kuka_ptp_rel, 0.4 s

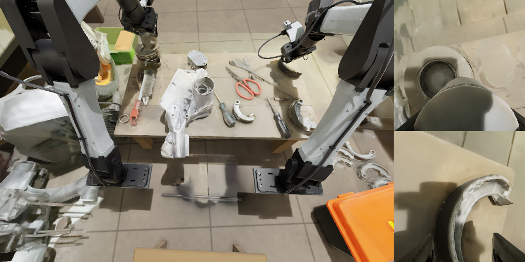R joints -9 119 90 -31 1 -31, 505 -356 67, 49 -8 -87, 32 -91 26, 49. L joints -7 120 116 -61 -1 1, 500 222 169, 42 -4 -91, -13 -99 -2, 62. Camera -89 2 551, 43 4 -90, 4 -100 -2

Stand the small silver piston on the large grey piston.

R: PTP_REL {A1 8.37, A2 -2.58, A3 0.21, A4 -2.98, A5 -1.16, A6 5.45}
R: GRIP(64.2)
L: PTP_REL {A1 3.32, A2 2.47, A3 -1.96, A4 4.23, A5 1.75, A6 2.91}
L: GRIP(21.1)
